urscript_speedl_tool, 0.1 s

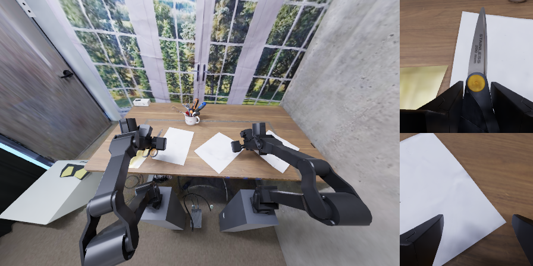R 264 557 425, -10 78 61, 98 -2 19, 64. L -248 480 387, 8 72 69, 99 0 -13, 20. Camera 626, 0 73 68, 100 0 0

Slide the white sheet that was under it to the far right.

speedl(in_tool([0.039, -0.271, 0.035, 0.39, 0.09, -0.48]), a=5) # right
rq_move(61) # right
speedl(in_tool([0.000, 0.000, 0.000, 0.00, 0.00, 0.00]), a=5) # left
rq_move(255) # left
